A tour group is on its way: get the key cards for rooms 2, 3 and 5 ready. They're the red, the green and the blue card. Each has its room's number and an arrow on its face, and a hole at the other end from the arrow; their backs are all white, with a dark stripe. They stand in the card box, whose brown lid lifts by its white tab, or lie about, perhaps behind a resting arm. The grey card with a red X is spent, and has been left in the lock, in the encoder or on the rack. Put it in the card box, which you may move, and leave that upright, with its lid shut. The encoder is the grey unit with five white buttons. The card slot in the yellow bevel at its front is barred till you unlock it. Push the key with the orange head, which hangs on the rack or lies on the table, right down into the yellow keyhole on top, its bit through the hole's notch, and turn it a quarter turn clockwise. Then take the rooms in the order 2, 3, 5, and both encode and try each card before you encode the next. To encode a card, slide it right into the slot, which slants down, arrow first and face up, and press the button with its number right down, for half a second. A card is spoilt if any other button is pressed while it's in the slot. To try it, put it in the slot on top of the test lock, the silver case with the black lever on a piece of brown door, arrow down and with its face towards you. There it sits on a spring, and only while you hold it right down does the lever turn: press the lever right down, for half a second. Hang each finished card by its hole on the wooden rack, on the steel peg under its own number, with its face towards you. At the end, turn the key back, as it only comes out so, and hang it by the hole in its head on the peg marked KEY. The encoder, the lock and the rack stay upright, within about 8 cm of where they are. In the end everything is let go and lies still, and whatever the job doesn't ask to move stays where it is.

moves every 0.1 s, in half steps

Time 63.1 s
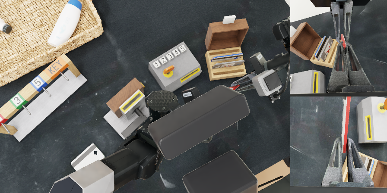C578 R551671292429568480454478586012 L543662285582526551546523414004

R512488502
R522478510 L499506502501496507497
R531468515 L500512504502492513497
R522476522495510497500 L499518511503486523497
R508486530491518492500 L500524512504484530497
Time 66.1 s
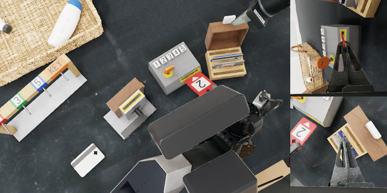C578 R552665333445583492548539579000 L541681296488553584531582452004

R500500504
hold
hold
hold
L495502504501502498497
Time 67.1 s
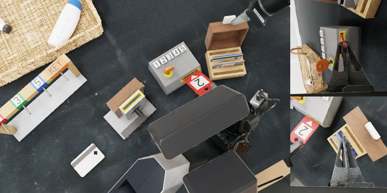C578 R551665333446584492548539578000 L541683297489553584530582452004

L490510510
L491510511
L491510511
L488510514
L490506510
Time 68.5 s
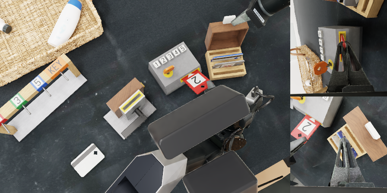C578 R551665333446584492550539578000 L539685300489553584530582451004

R452516487497502494500 L489514512
R433520476494500494500 L488514514
R429524476494502494500 L490512513
R429528476494500494500 L493510512
R452520480496498495500 L495508509
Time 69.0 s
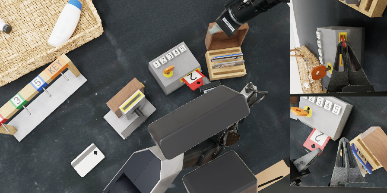C578 R537670329452587490555539574000 L537688303490553584530582452004

R452522480496500495500 L496508507
R441524478496504495500 L493508508
R428526473496502495500 L491510511
R451522482 L495508509500498500497
R452522480497502496500 L495508509
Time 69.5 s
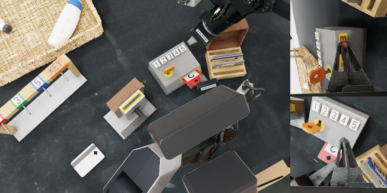C578 R524676324456589489559538571000 L535689305489553584530582452004

R449524481498506495500 L495508509
R443520475498502499500 L497508510501500498497
R454524479497502496500 L498506508
R469516485 L500504504
R475512488498500499500 L501502503
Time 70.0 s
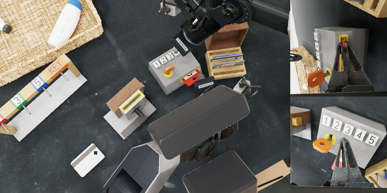C578 R515680320458590490563536569000 L534691307489553584531582452004

R478510490498502499500
R480510491 L501502503
R482510492
R483508493500502500500
R484506491 L499504502
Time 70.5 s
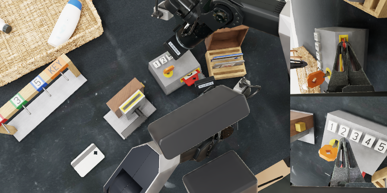C578 R511682318459591490565536567000 L534691307489553584531582452004

R484506491500502500500 L498504503
R486506492 L498504503
R490504497 L498504503
R494502499 L498504503
L498504503
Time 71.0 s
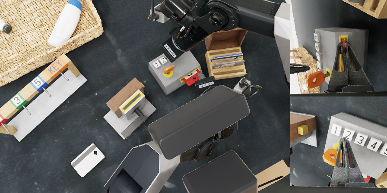C578 R509683317459591491565536567000 L535691307490553584531582452004

L498504503
L498504503
L497504501
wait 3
R505514498497500496500
R508526498
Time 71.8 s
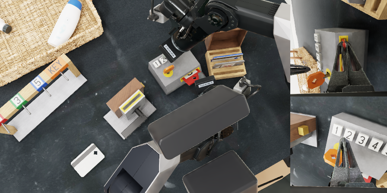C578 R509683317459591491565536567000 L535691307490553584531582452004

R508532498497500494500
R509520500
R501514503500500500500
R498514503
R501510503
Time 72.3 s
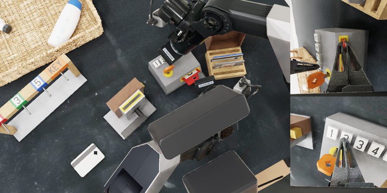C578 R509688317461591490566536566000 L535691307490553584531582452004

R501510503501498503500
R498514503
R500516504
R501516503
R502518501
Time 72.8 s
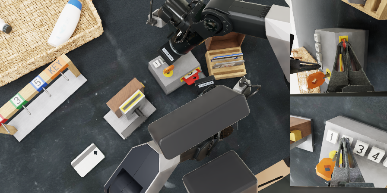C578 R508689317458590490564537567000 L535691307490553584531582452004

R504516500
R504516500
R504516500
R504516500
R504516500
R504516500
R504514500
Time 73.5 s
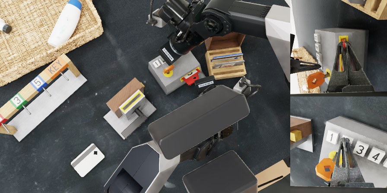C578 R508689317458590490564537567000 L535691307490553584531582452004

R504514500
R504514500
R504514500
R504514500
R504514500
R504514500
R504514500
R504514500
R504514500
R504514500
R504502500
R504490500
R503474502
R502458501
R500468500 L506490494
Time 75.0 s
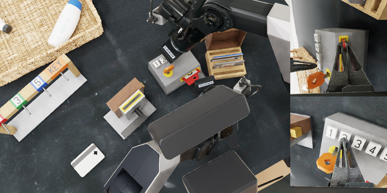C578 R509686318461591490565536567000 L535691307490553584531582452004

R496478500 L512480486501502498497
R498486499 L519472478
R498488499 L528470470
R498488499 L531464465
R498488499 L532462463
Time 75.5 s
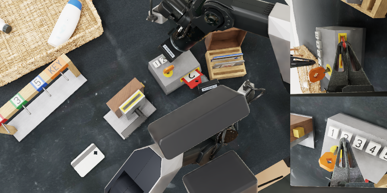C578 R509685318461591490565536567000 L536689304489553584531582453004

R498490499 L526470473
R498492499 L525470475
R500494500 L528470474502504497497
L526470473
L523474479502504497497
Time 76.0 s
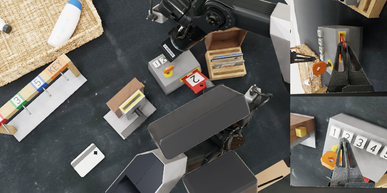C578 R508684318460591490565536567000 L538686300488553584531582453004

L522476480
L523474479
L523474476
L523474476
L522474478501502498497
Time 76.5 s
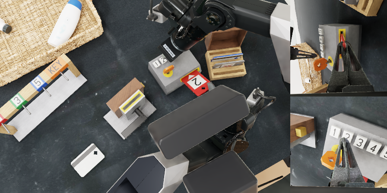C578 R508684318460591490565536567000 L539684298487553584531582453004

L521478482
L523482488502506497497
L522482489503506495497
L522482489503506495497
L522482489502506497497
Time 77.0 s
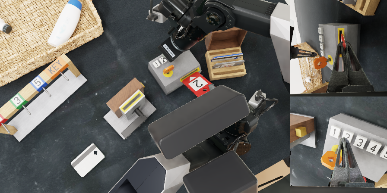C578 R508684318460591490565536567000 L540683296488553584531582452004

L516486493
L506492497
L503494499
L503496499
hold
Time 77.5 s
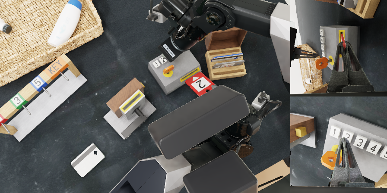C578 R508684318460591490565536567000 L541682296489553584531582452004

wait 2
L501498498500496491497
L502498497502492485497
L502496497502486476497
L501498498501482469497
L500498500502482467497
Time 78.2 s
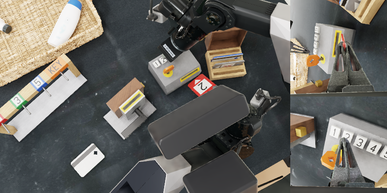C578 R508684318460591490565536567000 L542681295491554584552574458004

L500496500502482467497
L497496501501482466497
L497498501500482468497
L494496503500482468497
L494496503501482466497
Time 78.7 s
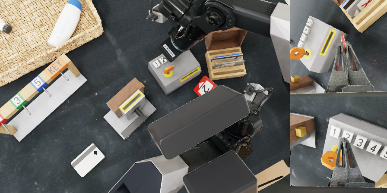C578 R508684318460591490565536567000 L543681295495555583579554469004

L491498504501482466497
L491500504500482468497
L488500505499480469497
L489502503499480469497
L489500503500482468497
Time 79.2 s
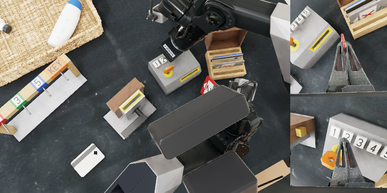C578 R508684318460591490565536567000 L542679295498556583595526484004

L486500504500480468497
L485500503497480469497
L487500502497480469497
L486500504497480469497
L486498504499480469497
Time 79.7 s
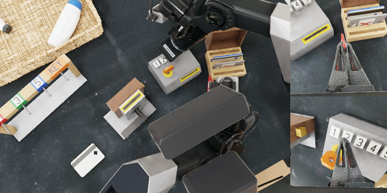C578 R508684318460591490565536567000 L541679296501558582600495502004

R510488503506496506500 L486500501499480469497
R523474508510490510500 L487500499497480469497
R528458504515482515500 L486502501497480469497
R523448499518476517500 L486500501496480470497
R521450491518472517500 L487500499496478470497
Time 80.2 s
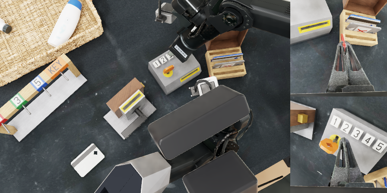C578 R513678317453588492549534580000 L539678295504559581592466520004

R521456491518472517500 L488500500496478470497
R531462490518474517524 L490500501495480468497
R540462490518474517524 L488500500494480469497
R552462488520476518517 L487498502496478470497
R557462488521476521500 L490498501496478470497
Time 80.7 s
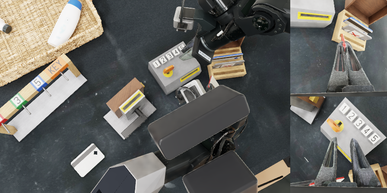C578 R521671314443582491522526594023 L538677295507561579573443538004

R563466482522476519500 L490502501494478469497
R564468481522478519500 L490502501494478469497
R559472473522478519500 L490502501493478471497
R553474470522478519500 L490500501493478471497
R544474467522478519500 L490498501494478469497
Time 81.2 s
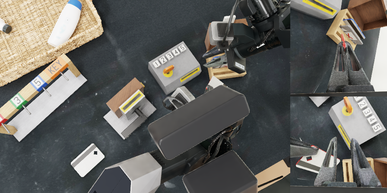C578 R534665307432573490496510599023 L537678294509563577545428553004

R536474468522478517500 L489498503494478469497
R526476466522476517500 L489500503494478469497
R519476467522476517500 L491502504493478471497
R513476468522476517500 L492500502493478471497
R509476471522476517500 L492500502494478469497
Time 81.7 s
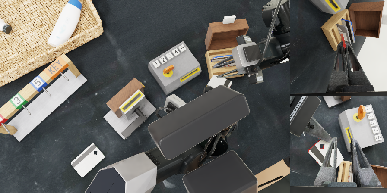C578 R539660299425565487473488596023 L537677294513564575512423563004

R507480474526480515500 L492500502493478468497
R508484477529482514500 L489502503492478470497
R514492476532484513500 L490502501493478471497
R519498478534488512500 L491498504493478471497
R523508479536492509500 L492500502492478470497
